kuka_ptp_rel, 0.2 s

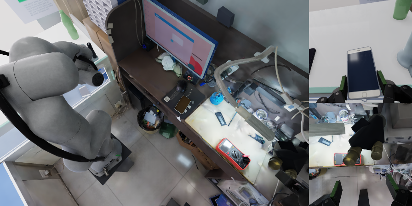R joints -4 -62 -7 -160 -3 127 -5, 354 -362 579, 48 -1 -88, -2 -100 0, 88. L joints 111 3 -52 -149 130 140 -148, 208 806 341, -4 87 -49, 100 1 -6, 63. Camera 73 16 1176, 31 26 -91, 64 -77 0

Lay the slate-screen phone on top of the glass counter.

L: PTP_REL {A1 3.09, A2 6.03, A3 3.63, A4 7.49, A5 4.08, A6 6.14, A7 4.19}
L: GRIP(22.1)
